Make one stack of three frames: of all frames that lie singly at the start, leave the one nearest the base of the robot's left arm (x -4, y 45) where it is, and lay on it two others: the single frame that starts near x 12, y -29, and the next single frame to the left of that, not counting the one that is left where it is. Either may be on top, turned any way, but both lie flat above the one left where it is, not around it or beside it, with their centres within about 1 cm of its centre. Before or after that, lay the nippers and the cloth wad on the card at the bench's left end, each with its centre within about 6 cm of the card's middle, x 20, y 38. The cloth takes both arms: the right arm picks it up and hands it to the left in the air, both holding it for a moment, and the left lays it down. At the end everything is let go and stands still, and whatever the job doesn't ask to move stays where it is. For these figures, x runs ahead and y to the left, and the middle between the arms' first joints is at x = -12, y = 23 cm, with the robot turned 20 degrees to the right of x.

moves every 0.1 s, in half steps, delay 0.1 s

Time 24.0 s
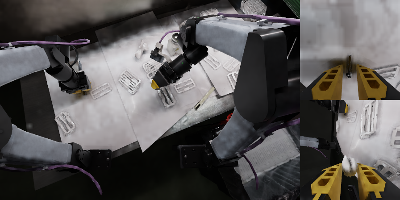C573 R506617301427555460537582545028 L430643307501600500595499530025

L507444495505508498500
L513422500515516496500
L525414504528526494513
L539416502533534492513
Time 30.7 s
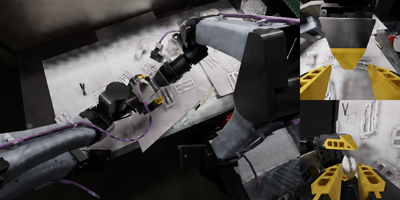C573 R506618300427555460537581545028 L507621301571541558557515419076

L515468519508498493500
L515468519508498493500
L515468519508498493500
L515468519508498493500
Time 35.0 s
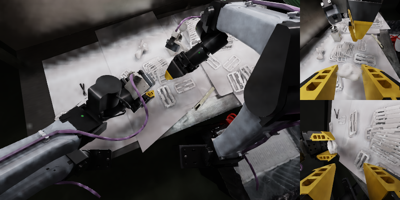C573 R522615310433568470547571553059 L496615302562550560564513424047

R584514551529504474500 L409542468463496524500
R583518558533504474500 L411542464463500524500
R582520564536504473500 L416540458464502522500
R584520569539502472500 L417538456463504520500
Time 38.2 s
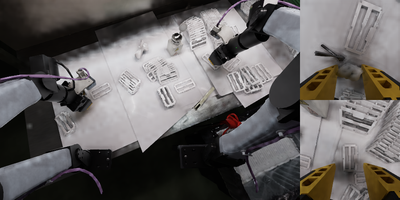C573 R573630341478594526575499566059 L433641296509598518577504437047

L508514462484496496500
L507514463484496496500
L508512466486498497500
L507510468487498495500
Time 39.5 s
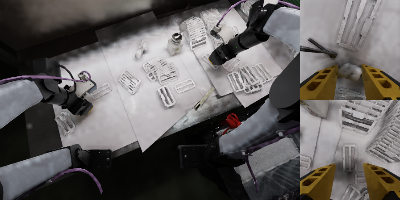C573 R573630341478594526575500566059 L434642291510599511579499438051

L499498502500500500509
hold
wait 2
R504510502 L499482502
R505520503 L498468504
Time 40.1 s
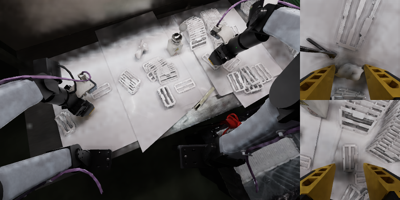C573 R573630341478594526575500566059 L434642291511599510579498438060

R506534501 L499448506
R507538504 L497434514506500501500
R509534509 L495432518508500502500
R511524514505500498500 L497442510506500501500
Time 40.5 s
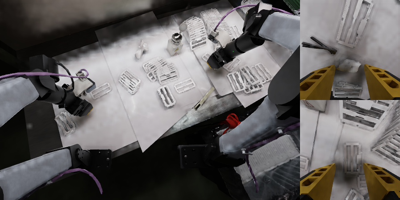C573 R572636339477595522575503566059 L434636291511599510579497438060

R512512515507500499500 L499460506
R511510514507500499500 L500464504
R510510512507500499500 L497464510506500501500
R508512511 L497460514508500502500
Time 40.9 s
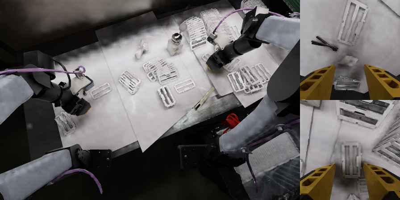C573 R573638340477595523575502566059 L434634290511599507578495438060

R507514508 L496458516511500501500
R506514510 L497460514510500503500
R506514510 L497460514508500502500
R508508511 L497466514508500502500
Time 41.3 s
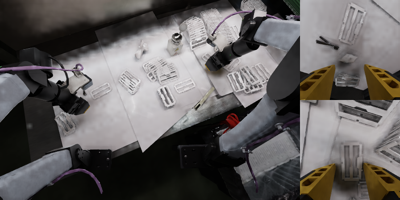C573 R573641340477595523575502566059 L434630290511599508579496438060

R508504511 L497470514508500502500
R507504508 L498476513508500502500
R505504507 L497476514510500503500
R506504505 L496476516511500501500
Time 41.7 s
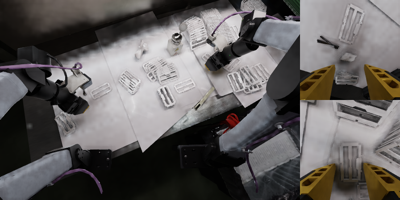C573 R573641341478594524575501566059 L434630290511599507579495438060

R504504504 L496478516511500501500
R504502502 L497480514508500502500
L497488510
L500496504
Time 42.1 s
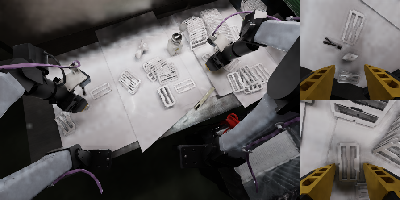C573 R574641341478594525576501565059 L434627292510599511579499438060

hold
hold
hold
R500502500498500499495
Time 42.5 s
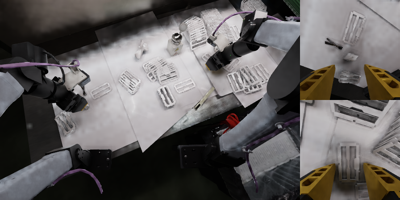C573 R574641341477594525575500566059 L434627292510599511579499438060

R500502500498500499495
R500502500498500499491
R500502500498500499491
R500502500498500499491
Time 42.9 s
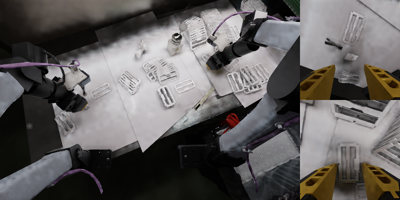C573 R573641341477594526575501566048 L434627292510599511579499438060

R501502498498500499491
R501502498498500499491
R501502498498500499491
R501502498498500499495
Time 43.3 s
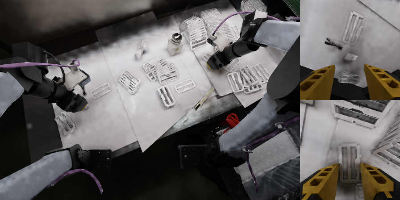C573 R573641341477594526575501566043 L434627292510599511579499438060

R501502498498500499495
R501486498498500499495 L491498495500496500500
R501470498498500499506 L483494489497492501500
R500440500 L470490480496486503500
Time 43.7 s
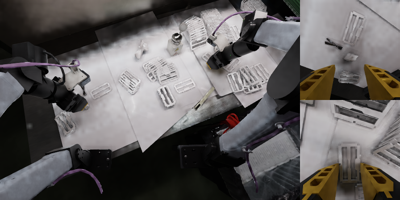C573 R573641341477594526575501566043 L434627292510599511579498438060

R500414500 L458484472495482502500
R488392501503494499500 L449480468496478504500
R478378500507488499500 L450478466493480505500
R454378490509480500500 L451478464493482505500
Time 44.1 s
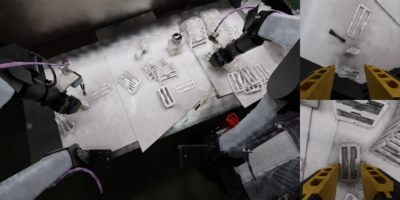C573 R574635341477595520575504566043 L427625288509599510586498449060

R435380483512474499500 L452478462491484504500
R417398478512470499500 L450478461491484504500
R409414476513468502500 L453478460491486504500
R410432475513470502500 L453478460491486504500
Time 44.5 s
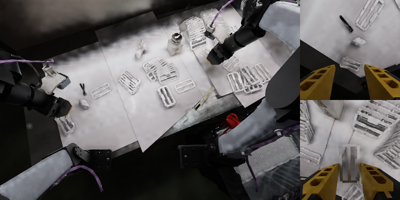C573 R564626338475595517565503576043 L420622284506600508591497460060

R409446468510472503500 L454480459491486504500
R407454462507472504500 L454480459491486504500
R407454462509472505500 L454480459491488504500
R408454465511472505500 L455480460491488504500
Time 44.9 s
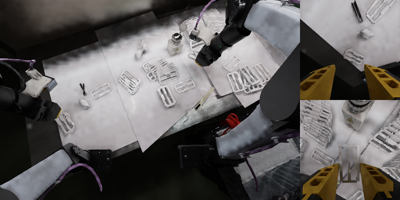C573 R550625334473595513552504585043 L412619279503600505595498470060

R408454465511472505500 L455480460489488504500
R409452468511472505500 L455482460487486503500
R409454468513472506500 L456484458488486501500
R410454466511472505500 L460490460487488500500
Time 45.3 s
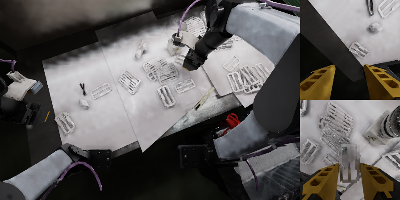C573 R538625330471595509540504591043 L406615275501600504598500479060

R410456466511474505500 L465494462487490498500
R411454468512474508500 L480498474489496499500
R411454468512474508500 L489500481490500497500
R412454469512474508500 L496502485493502496500
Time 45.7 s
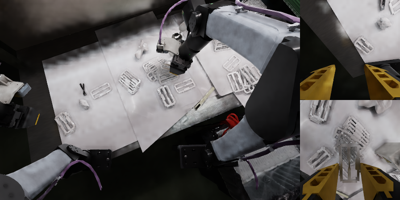C573 R522625325470595503524504597043 L401614271499600501599501486060

R410454470512474508500 L497502487493502496500
R409454472511476510500 L497504487495502497500
R409454476511476510500 L496504489495502497500
R408456483511476510500 L497504492
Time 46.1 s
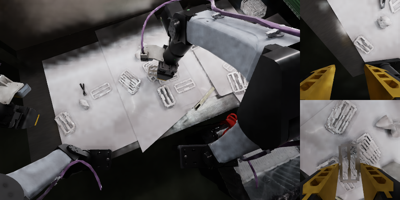C573 R509625318470595499508504600043 L401614271500600500599500486060

R405460488509476509500 L498502495
R405472488505476507500
R406482486503476508500
R409486485501476507500
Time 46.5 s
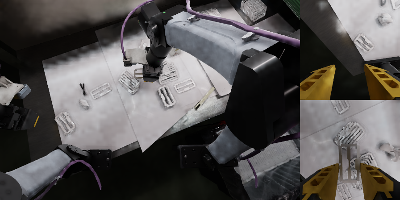C573 R495625317469595496493502600043 L401614270501600499599499485060

R409488490503476508500
R407490493503474508500
R408492496503472508500
R409496494503472508500
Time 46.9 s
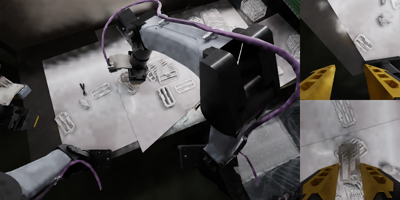C573 R481629316470595492480502598043 L401614270501600499599499485060

R411496491501470507500
R411496482500470509500
R414494479500472509500
R437486477498478508500
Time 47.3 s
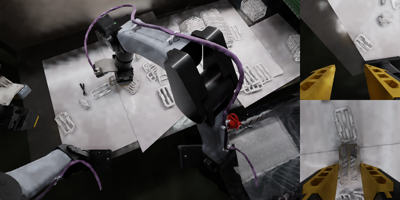C573 R468634315472595489466501594043 L401614270501600499599499485060

R446484475498482508500
R452480476498484508500
R451480477497484510500
R452480476497484510500
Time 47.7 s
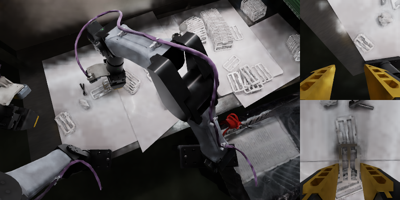C573 R462637313473595487459501591043 L401614270501600499599499485060

R463476479495488509500
R468474479495490509500
R470472480495492509500
R469472478497492510500
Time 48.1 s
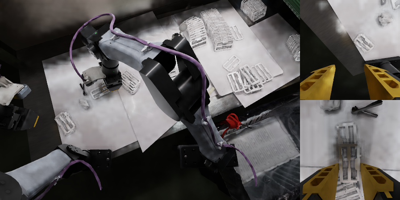C573 R459638312474595486455501589043 L401614270501600499599499485060

R467474477495490509500
R467474477495490509500
R466476478495490509500
R472474479495492509500
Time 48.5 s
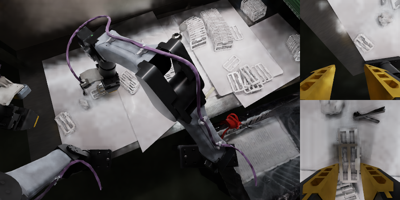C573 R456640311474595485452501587043 L401614270501600499599499485060

R478470482495494509500
R481468484495496509500
R482466487495498509500
R482466487497498510500
